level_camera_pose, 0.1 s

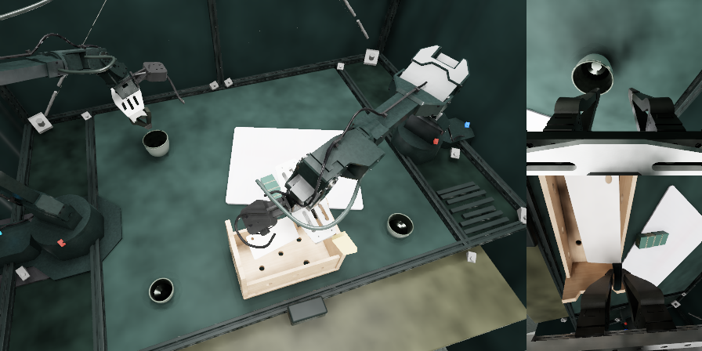R 76 565 323, -1 97 24, -42 -22 88, 12. L -309 609 631, 20 97 13, -52 -1 86, 40. Camera 705, 0 81 59, 100 -1 0
R519641331499597524458478588012 L423652408520597513448499586040

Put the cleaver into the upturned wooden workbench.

R518648329496597525455476586000 L423652408520597513448500586039
